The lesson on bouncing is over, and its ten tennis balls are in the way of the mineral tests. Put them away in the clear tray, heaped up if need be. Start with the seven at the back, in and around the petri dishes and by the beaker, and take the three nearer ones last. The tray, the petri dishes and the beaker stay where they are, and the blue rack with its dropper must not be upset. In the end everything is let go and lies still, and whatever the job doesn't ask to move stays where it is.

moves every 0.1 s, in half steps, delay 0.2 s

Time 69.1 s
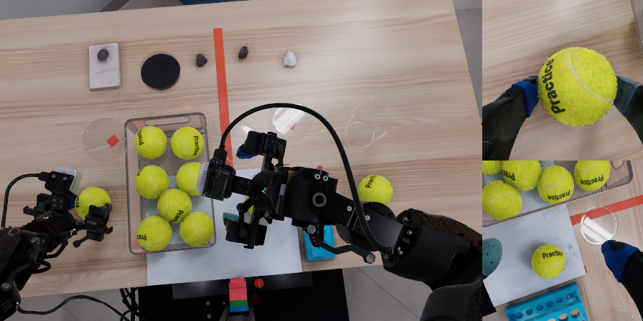C577 R497661278454586523522485596091e569627245 L427698275521587545597488477062e413618212

R571486514502518504500 L502478502
R573490513502518504500 L506454505500498500490
R575494513502518502500 L505442507500498502490
R574500507502518502500 L517440514
R576508501500520502500 L528438521
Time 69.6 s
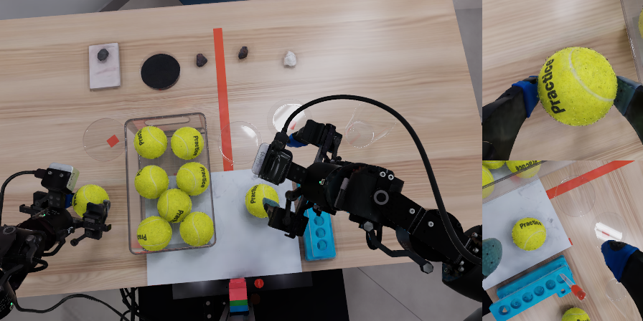C577 R514658283455583533537484591091e582617236 L428692276520587545597489479062e411615212

R575514497498520502500 L532434525500500500490
R573522493500520502500 L537438533
R573532489500520500500 L547446536
R574536485496518500500 L553452537
R570540482496518500500 L555470535
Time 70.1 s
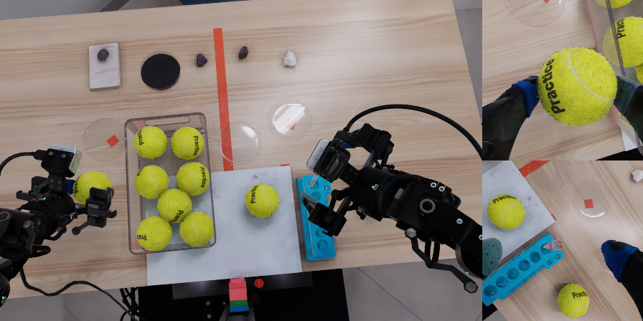C577 R531660284458580542553484583091e591602228 L434679280518588543597490480062e409611213

R568548478496518500500 L555486535
R565552474494518499500 L559498531502498498490
R564552476494518499500 L560512529
R562552476496516500500 L560526529
R558550477496516500500 L552534523e544548526
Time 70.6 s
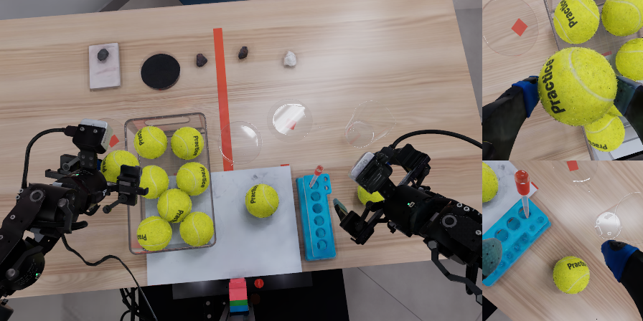C577 R547669281463579549566485574091e593593226 L448675288519587545597489480062e414619219

R542536482494512499500 L533522515e531532515
R533528487496510502500 L523520512
R525528488496508504500 L517522512
R526530484494508501500 L523522510
R519524488496508502500 L517516508
